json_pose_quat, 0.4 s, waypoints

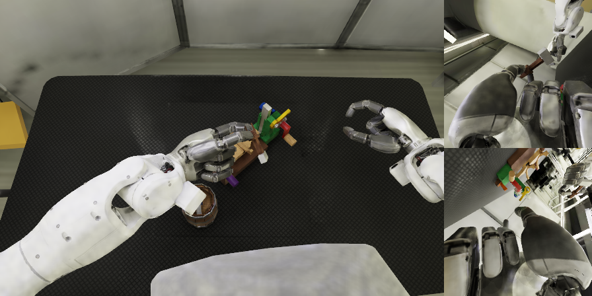R 546 -247 146, 28 82 -49, -95 32 -2, 30, tips -41 -78 199, -37 -113 198, -18 -77 99, 1 -78 93, 19 -85 82. L 449 1 269, 7 -96 29, 56 -20 -81, 14, tips -43 87 193, -43 109 194, -21 74 101, -1 77 95, 18 83 84. Camera 176 52 786, 42 0 -91, 1 -100 0
{"right": {"position": [0.546, -0.247, 0.146], "rotation": [0.415, -0.509, 0.697, 0.289], "gripper": 0.030, "thumb": [-0.041, -0.078, 0.199], "index": [-0.037, -0.113, 0.198], "middle": [-0.018, -0.077, 0.099], "ring": [0.001, -0.078, 0.093], "little": [0.019, -0.085, 0.082]}, "left": {"position": [0.449, 0.001, 0.269], "rotation": [0.253, 0.147, 0.579, -0.761], "gripper": 0.014, "thumb": [-0.043, 0.087, 0.193], "index": [-0.043, 0.109, 0.194], "middle": [-0.021, 0.074, 0.101], "ring": [-0.001, 0.077, 0.095], "little": [0.018, 0.083, 0.084]}}

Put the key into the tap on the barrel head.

{"right": {"rotation": [0.415, -0.508, 0.697, 0.289], "gripper": 0.032, "index": [-0.037, -0.112, 0.198]}, "left": {"position": [0.456, 0.001, 0.258], "rotation": [0.246, 0.075, 0.569, -0.782], "gripper": 0.000, "thumb": [-0.043, 0.086, 0.193]}}
